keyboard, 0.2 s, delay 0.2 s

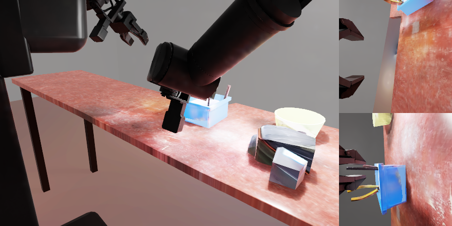R 113 224 729, 48 42 76, -82 -8 56, 22. L -117 106 1000, 48 74 47, -77 11 62, 71. Camera 337, 0 37 93, 100 0 0

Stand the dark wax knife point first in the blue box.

R> a5 r5 s7
